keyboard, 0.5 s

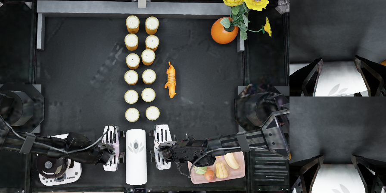R 50 843 -123, -27 96 -2, 4 -1 -100, 54. L -67 837 -127, 30 95 -1, 0 1 100, 54. Camera 856, 3 100 7, 100 -3 0

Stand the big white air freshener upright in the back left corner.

R> a20 r8 j2 L> d19 r7 w2 k1 l2
